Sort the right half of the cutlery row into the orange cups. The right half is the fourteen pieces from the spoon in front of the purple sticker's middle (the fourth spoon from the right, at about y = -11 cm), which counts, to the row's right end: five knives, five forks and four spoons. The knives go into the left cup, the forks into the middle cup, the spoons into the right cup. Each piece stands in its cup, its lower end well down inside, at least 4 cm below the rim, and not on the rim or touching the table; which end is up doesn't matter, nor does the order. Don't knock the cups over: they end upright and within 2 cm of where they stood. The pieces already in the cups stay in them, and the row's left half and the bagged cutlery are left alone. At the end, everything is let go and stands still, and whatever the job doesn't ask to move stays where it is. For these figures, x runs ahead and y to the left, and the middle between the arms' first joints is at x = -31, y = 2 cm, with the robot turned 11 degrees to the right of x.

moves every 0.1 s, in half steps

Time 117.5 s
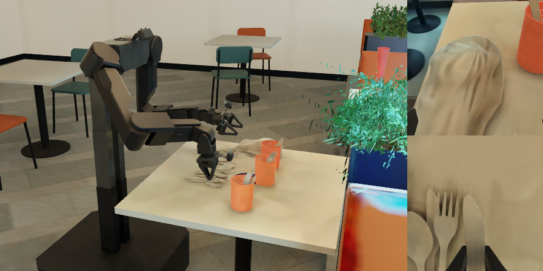C520 R508701661510599496470500405014e446630624 L545683758588538472469503405099e435679807

R510486499
R506490498
R504496499
R501496498
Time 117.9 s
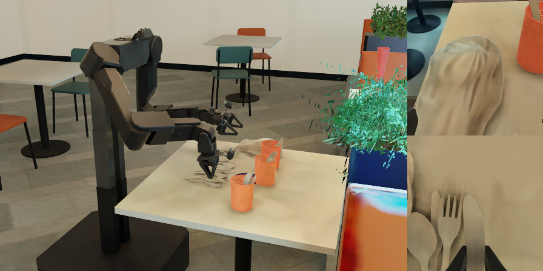C520 R509700661511599496471500404014e446630624 L545683758588538472469503405099e435679807

R501498498
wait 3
R520484513498498492500
R542468530497494482500
R569444560498490469500
R583432583498486463500
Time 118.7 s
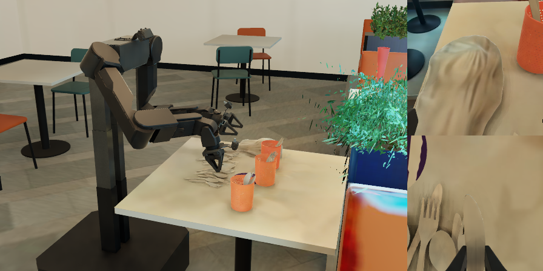C520 R519692666527596493474500404014e450629626 L545683758588538472469503405099e435679807

R592424593499484459500
R593424588499486459500
R590426585497486459500
R590428583497486459500
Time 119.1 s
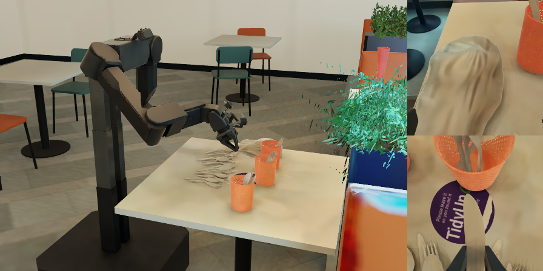C520 R536678680553585494483503402014e458629634 L545683758588538472469503405099e435679807

R590428583497488461500e545512558
R591430574496490462500e544512560
R591438574498490463500
R592440570496492462500
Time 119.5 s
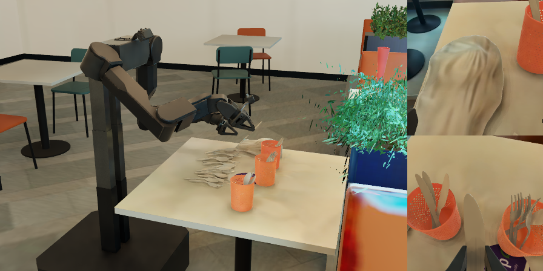C520 R555661696577564499495504400014e467630645 L545683758588538472469503405099e435679807

R594446567496492464500
R592460570497492466500
R583488558496496472500
R574512548496498478500
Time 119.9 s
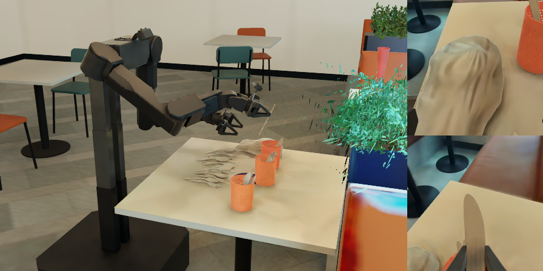C520 R575649713593536505505502400014e476630660 L545683758588538472469503405099e435679807

R554544529497500488500
R536570517497502497500
R513586501
R493600498500504508500
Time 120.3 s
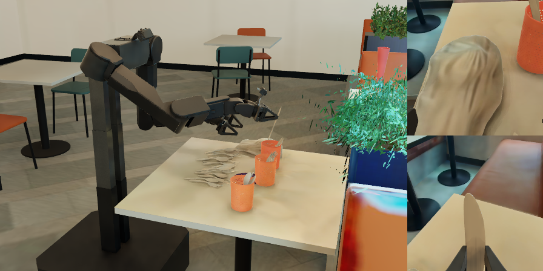C520 R582654717596529505506499400014e478632668 L545683758588538472469503405099e435679807

R487594497500504508500
R488584501502502506500
R488574508
R487574504500502506500
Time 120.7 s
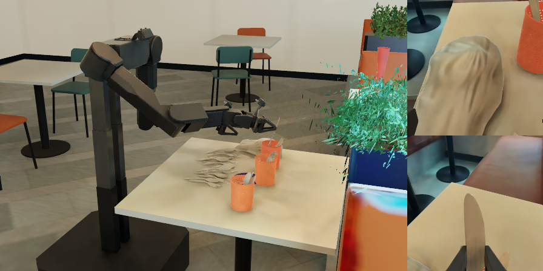C520 R581668716596529504505499400014e475638671 L545683758588538472469503405099e435679807

R488568501500502506500
R489560505502500506500
R489548505502502506500
R489544505502502506500
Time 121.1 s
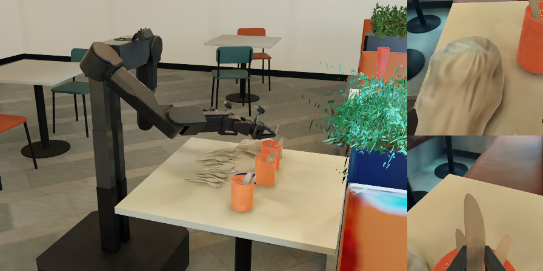C520 R580674715595530504504499400014e474640672 L545683758588538472469503405099e435679807

R491532511
R491526507502500506500
R491522507
R492520508
R491520507
R491520507
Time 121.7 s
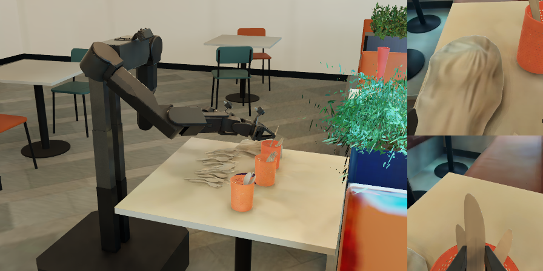C520 R580675715595530504504499400014e474640673 L545683758588538472469503405099e435679807

R493518506
R497512505
R499504502
hold
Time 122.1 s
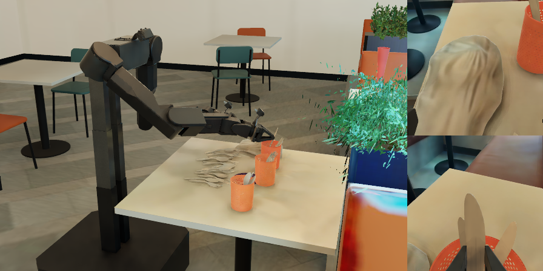C520 R579678716595531504504500400014e474641673 L545683758588538472469503405099e435679807

hold
hold
R500498500500500500514
R500492500500500500510
R479480498501500504509
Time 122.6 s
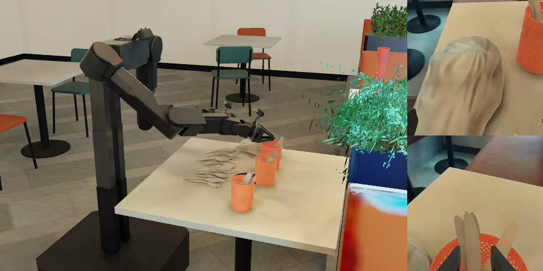C520 R578678716594534503503500400024e474641672 L545683758588538472469503405099e435679807

R459470493500502506500
R442456491501500518500
R433456490503502532500
R433446490505500532500
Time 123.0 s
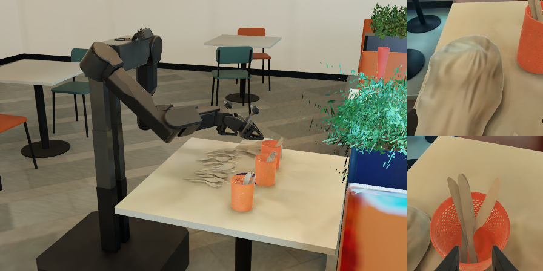C520 R565676714584555500498503400026e471640664 L545683758588538472469503405099e435679807

R436438487504500530500
R436458470503502532500
R435480460503502534500
R438498451502504537500
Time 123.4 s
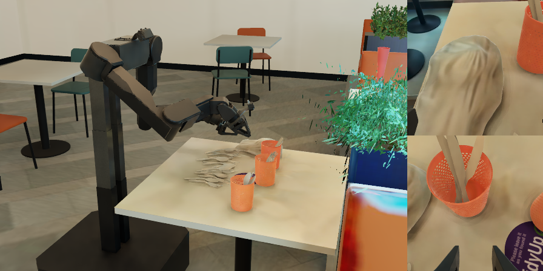C520 R550673710564577501494507400026e471634655 L545683758588538472469503405099e435679807

R443502445502506537500
R445504443502506537495
R444508441502506537495
R445510438500506537495
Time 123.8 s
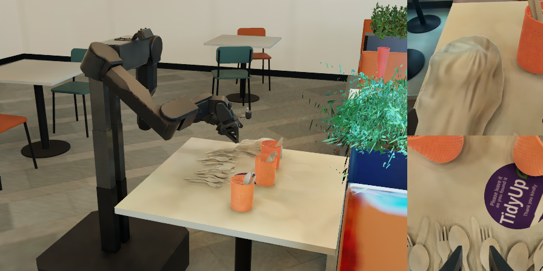C520 R538677702540592503489508401021e470629648 L545683758588538472469503405099e435679807

R446510440501508539500
R446510440501508539500
R445512438500508537500
R446514432498508538500
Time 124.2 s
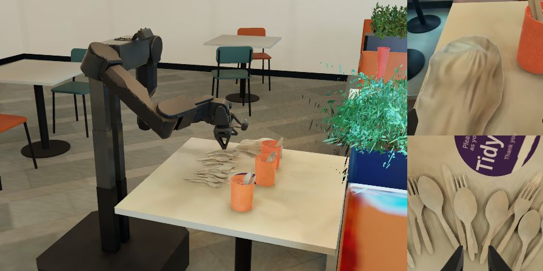C520 R522682694505600505482506402019e468625641 L545683758588538472469503405099e435679807

R446514432499508540500e494454464
R452514432500510537500e497450468
R459512426495510535500
R447522430497510526500
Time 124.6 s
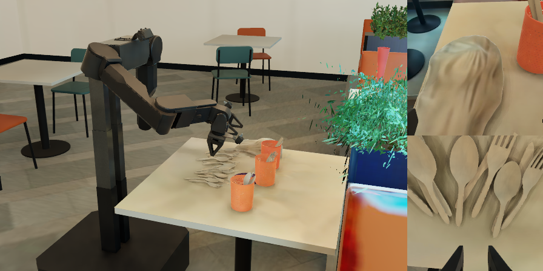C520 R510686685478597508477503403019e466619636 L545683758588538472469503405099e435679807

R441534429495506512500
R437544439497504505500e458496454
R434558458e463500465
R462552482
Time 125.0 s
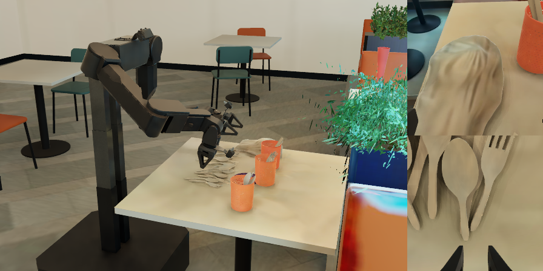C520 R501694675474596507474500403019e460619630 L545683758588538472469503405099e435679807

R483550499
R496546509
R506538513e519508524
R513526515e525498522
